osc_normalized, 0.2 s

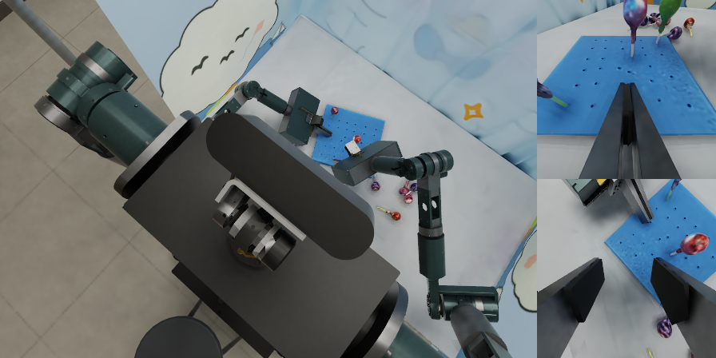R 343 -9 109, 10 44 -89, 94 -32 -5, 45. L 405 86 31, 33 -78 -53, -92 -39 0, 0. Camera -12 -26 1006, 18 16 -97, 65 -76 0

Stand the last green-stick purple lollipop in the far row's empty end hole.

[-0.009, -0.171, -0.036, -0.245, 0.017, -0.361, -0.14, 0.000, 0.000, 0.000, 0.000, 0.000, 0.000, 1.00]
